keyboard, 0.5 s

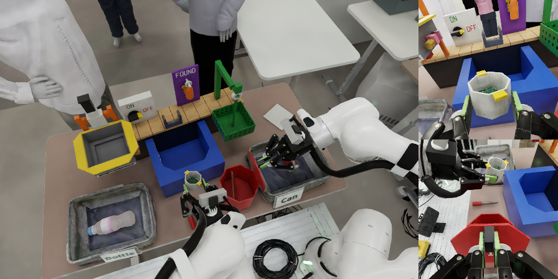R 171 733 338, -81 53 -26, -31 0 95, 15. L -50 780 283, -39 26 88, 92 11 37, 56. Camera 988, 0 86 50, 100 0 0

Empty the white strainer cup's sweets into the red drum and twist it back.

R> x15 L> d98 f4 w19 k9 e21 j21 x40
